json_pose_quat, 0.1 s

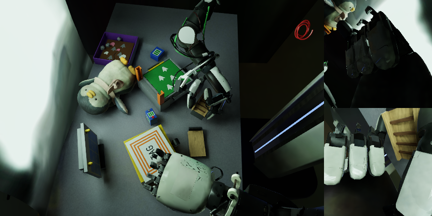R 339 68 56, 13 22 -97, 84 -54 -1, 49, tips 40 109 70, 45 35 76, 24 75 5, 38 73 -10, 51 70 -25. L 437 282 188, 8 -74 -67, 93 -19 31, 36, tips 34 -100 76, 37 -38 78, 22 -73 12, 37 -72 -1, 51 -71 -14. Camera 461 380 678, 1 -46 -89, -100 -2 0
{"right": {"position": [0.339, 0.068, 0.056], "rotation": [0.067, -0.869, -0.477, -0.112], "gripper": 0.049, "thumb": [0.040, 0.109, 0.070], "index": [0.045, 0.035, 0.076], "middle": [0.024, 0.075, 0.005], "ring": [0.038, 0.073, -0.010], "little": [0.051, 0.070, -0.025]}, "left": {"position": [0.437, 0.282, 0.188], "rotation": [0.352, 0.744, 0.532, -0.200], "gripper": 0.036, "thumb": [0.034, -0.100, 0.076], "index": [0.037, -0.038, 0.078], "middle": [0.022, -0.073, 0.012], "ring": [0.037, -0.072, -0.001], "little": [0.051, -0.071, -0.014]}}

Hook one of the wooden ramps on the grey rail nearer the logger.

{"right": {"position": [0.344, 0.068, 0.060], "rotation": [0.051, -0.886, -0.441, -0.134], "gripper": 0.000}, "left": {"gripper": 0.040, "thumb": [0.034, -0.099, 0.075], "index": [0.037, -0.039, 0.078]}}
